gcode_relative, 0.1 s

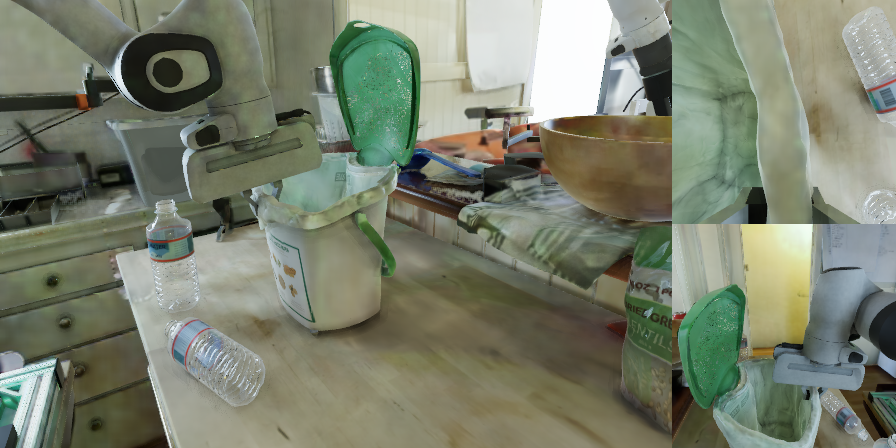R 444 92 191, 14 1 -99, -99 -3 -14, 11. Camera 295 -513 383, 37 86 -35, 91 -41 -4

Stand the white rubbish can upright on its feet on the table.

G91 G1 X-0.7 Y-0.5 Z8.6 A0.0 B0.0 C0.0 S51.7
